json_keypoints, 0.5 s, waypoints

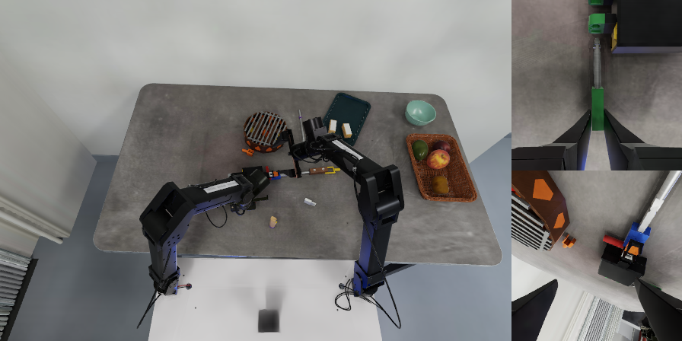R 420 -40 100, 16 69 -70, -90 -19 -40, 87. L 269 81 21, 24 4 -97, 14 -99 -1, 11. Camera -126 47 979, 49 -1 -87, 1 -100 2
{"right": {"points": [400.8, -123.6, 183.8, 467.9, -29.9, 120.8, 371.9, -50.6, 78.5]}, "left": {"points": [240.0, 75.8, 137.3, 271.5, 65.4, 20.9, 267.2, 96.0, 21.1]}}

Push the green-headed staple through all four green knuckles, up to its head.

{"right": {"points": [403.4, -102.9, 155.7, 448.3, -10.5, 73.8, 342.4, -26.6, 67.8]}, "left": {"points": [240.7, 75.8, 137.7, 271.8, 72.0, 21.5, 269.0, 91.8, 21.8]}}
